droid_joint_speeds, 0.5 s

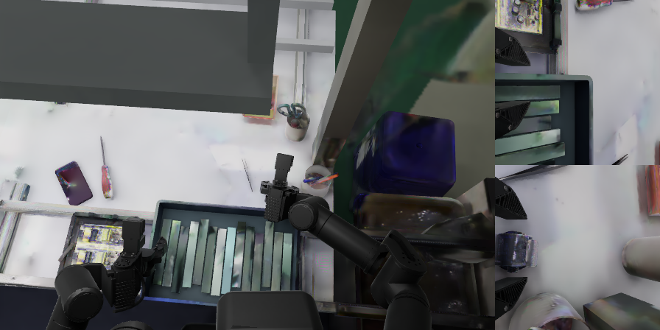R joints -48 -22 71 -81 -103 18 -68, 532 -55 26, 50 -7 -86, -13 -99 0, 72. L joints 33 38 28 -147 96 69 55, 304 301 147, 57 -1 -82, -1 -100 0, 46. Camera 67 25 1281, 39 3 -92, 7 -100 0

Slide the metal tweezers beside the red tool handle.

[-0.15, -0.06, -0.10, -0.23, -0.20, 0.21, -0.22, 0.33, 0.00, 0.00, 0.00, 0.00, 0.00, 0.00, 0.00, 0.58]
